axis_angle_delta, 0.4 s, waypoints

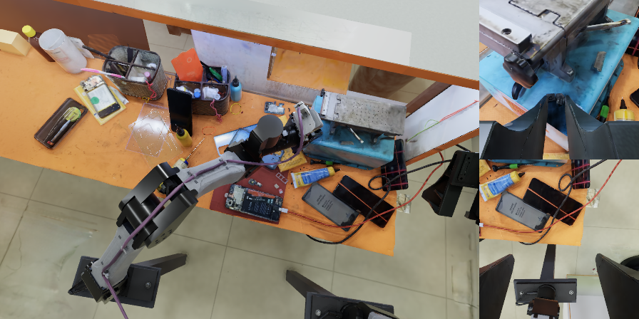R 275 -356 326, 51 0 -86, -1 -100 0, 87. L 462 -169 109, 48 -87 -10, -88 -48 0, 18. Camera 154 1 774, 28 4 -96, 15 -99 0

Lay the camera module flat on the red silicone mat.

right position: 0.0 0.0 0.0; rotation: 0.17 -0.89 -0.43 0.1
left position: 0.3 0.0 0.9; rotation: -0.51 -0.53 0.68 1.6; gripper: 1.1
